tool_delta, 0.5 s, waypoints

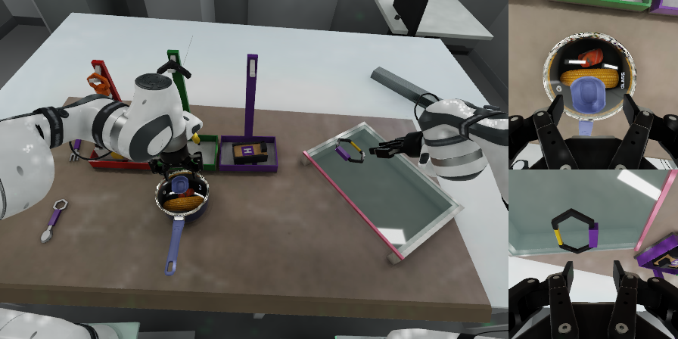R 443 657 557, -40 77 51, -84 -8 -54, 48. L -186 683 439, -2 100 -1, 99 2 12, 77. Camera 851, 4 82 57, 100 -5 0

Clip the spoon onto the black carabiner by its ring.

R500500500500500500501 L483420491500501502499
